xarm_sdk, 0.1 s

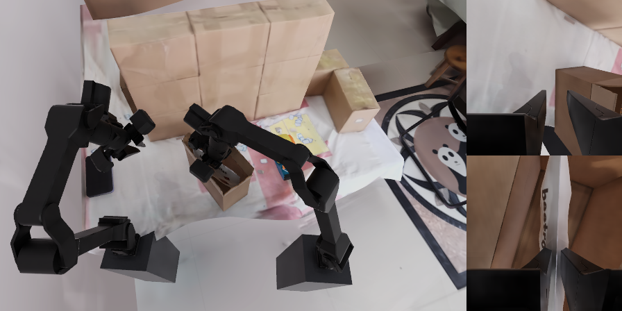R 243 56 134, 10 14 -99, 85 -52 1, 4. L 230 268 217, 32 -28 -91, 58 -70 42, 19. Camera -140 -7 845, 50 1 -87, 6 -100 2
right.set_servo_cartesian([243.2, 56.5, 133.6, 179.6, -9.8, 58.5])
right.set_gripper_position(40)
left.set_servo_cartesian([230.3, 267.7, 217.5, 155.3, -3.6, 41.3])
left.set_gripper_position(184)

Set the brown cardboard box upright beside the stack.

right.set_servo_cartesian([243.3, 56.3, 133.4, 179.8, -9.4, 58.4])
right.set_gripper_position(215)
left.set_servo_cartesian([230.3, 267.8, 217.6, 155.3, -3.6, 41.4])
left.set_gripper_position(206)
